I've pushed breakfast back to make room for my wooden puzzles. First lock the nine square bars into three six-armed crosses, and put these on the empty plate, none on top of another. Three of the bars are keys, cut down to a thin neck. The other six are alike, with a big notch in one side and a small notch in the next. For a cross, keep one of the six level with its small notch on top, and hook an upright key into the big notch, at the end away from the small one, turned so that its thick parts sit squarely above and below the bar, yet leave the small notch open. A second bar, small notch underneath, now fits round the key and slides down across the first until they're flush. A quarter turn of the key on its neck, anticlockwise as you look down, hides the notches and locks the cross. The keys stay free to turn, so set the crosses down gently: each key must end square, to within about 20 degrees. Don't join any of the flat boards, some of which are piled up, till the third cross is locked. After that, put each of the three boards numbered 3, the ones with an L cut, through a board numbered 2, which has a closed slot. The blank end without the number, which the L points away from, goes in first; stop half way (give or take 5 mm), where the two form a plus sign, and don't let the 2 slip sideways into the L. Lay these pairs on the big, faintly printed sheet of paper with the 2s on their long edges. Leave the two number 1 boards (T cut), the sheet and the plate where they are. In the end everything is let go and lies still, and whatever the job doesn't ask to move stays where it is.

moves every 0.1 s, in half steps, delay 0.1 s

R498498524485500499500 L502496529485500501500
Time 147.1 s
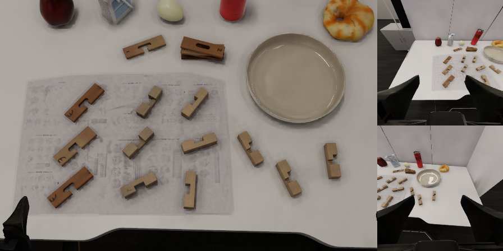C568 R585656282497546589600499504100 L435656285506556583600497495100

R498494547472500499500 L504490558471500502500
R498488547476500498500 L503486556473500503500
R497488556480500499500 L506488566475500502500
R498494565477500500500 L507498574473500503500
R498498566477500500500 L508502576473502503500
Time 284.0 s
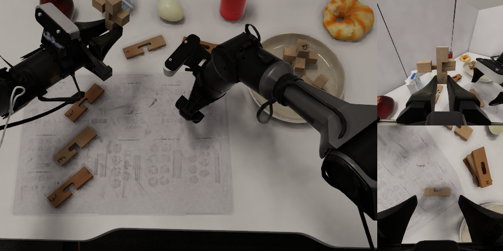C568 R511702347478596516561500579090 L474670366569522569570500429019

hold
hold
hold
hold
hold
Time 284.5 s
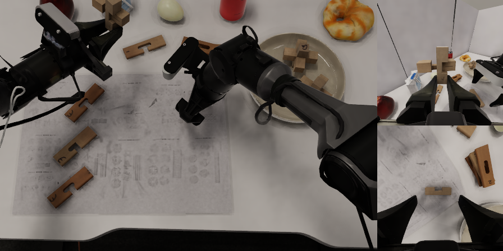C568 R511703346479597515561500579090 L474670366569522569570500429019

hold
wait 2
R521480494504492499500
R543460489506486498500
R554448485508480497500
R559442485509480497500 L524508485500506500490
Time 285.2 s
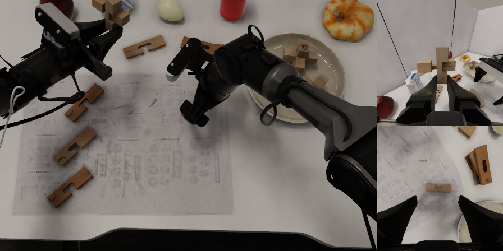C568 R515698345479596516555498583090 L474670366569522569570500429019

R557444480508480497500 L551516469499512503490
R557448475507480495500 L571524455499518503490
R540464481503486497500 L557524463499516503490
R541466477503484497500 L557526463499518503490
R549462470505482496500 L565530462499520503490
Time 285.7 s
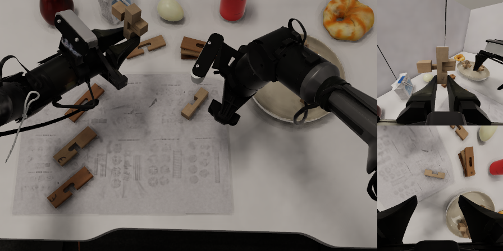C568 R524688342480596518544492589090 L483671361574522563565502424019

R557456465507480495500 L577536455498522501490
R559456462508478497500 L582538451498524501490
R559460458508478497500 L582538450499524503490
R558464454507476495500 L580538450499524503490
R557468450504476494500 L579536448501524502490
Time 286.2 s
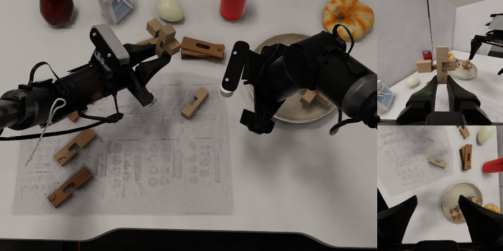C568 R536679334480596521529485595090 L499676353583523551552503415019

R557474446504474494500 L579534448501524502490
R556478444504476494500 L578530451503524501490
R556488442502474495500 L577528449504524501490
R551494439502474493500 L577528447504524499490
R549500440500474494500 L577528447504524499490
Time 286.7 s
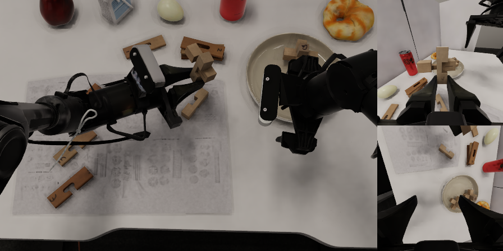C568 R546674325481596521512481597090 L513681344589524540540504408019

R543512442495474493500 L576528445504524501490
R538524446493474492500 L575528441504522501490
R534532447489476493500 L572528440504522501490
R521522463492486496500 L570528441504522499490
R510512480496494499500 L570528439506524498490
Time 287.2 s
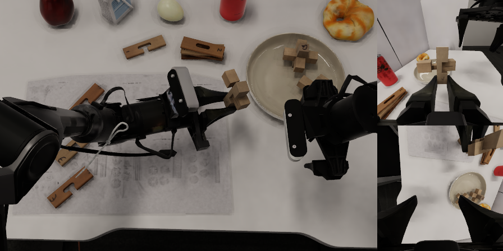C568 R555678314483598515491484598090 L529686333594523525524507403019

R502504489 L567528438506522498490
R502502493 L568530435506522498490
R502502493 L566530436506522498490
R502502493 L561528440506520498490
R500502494 L543520455506516498490
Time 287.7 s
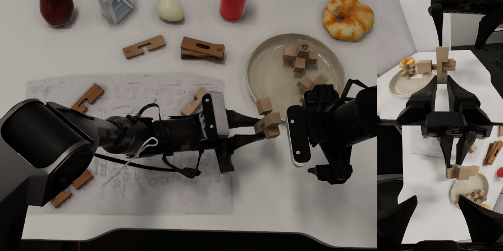C568 R555678314483598514491484598090 L542691321597522513510511401019

R499502496 L538518463506512498490
L535516466503512497490
L535518466503512497490
L529516468503510497490
L524514472503508497490
